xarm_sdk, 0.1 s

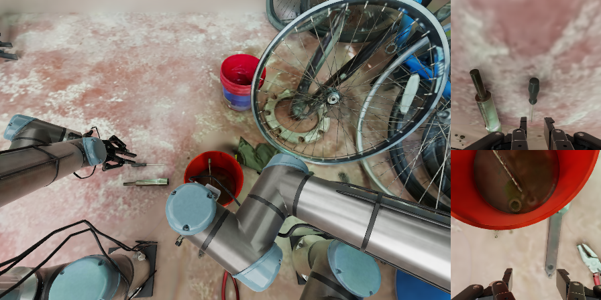R 107 73 137, -4 7 -100, -55 -84 -4, 56. L 375 326 69, 0 -67 -74, 100 0 0, 24. Camera 63 11 743, 44 -6 -89, -6 -100 3
right.set_servo_cartesian([107.3, 73.2, 137.3, -177.8, 3.9, -32.9])
right.set_gripper_position(548)
left.set_servo_cartesian([374.6, 326.3, 69.2, 179.9, 42.3, 90.1])
left.set_gripper_position(236)

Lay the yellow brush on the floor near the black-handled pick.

right.set_servo_cartesian([14.1, 14.7, 83.1, -178.9, 1.2, -11.6])
right.set_gripper_position(541)
left.set_servo_cartesian([374.5, 326.3, 69.2, 179.9, 42.3, 90.1])
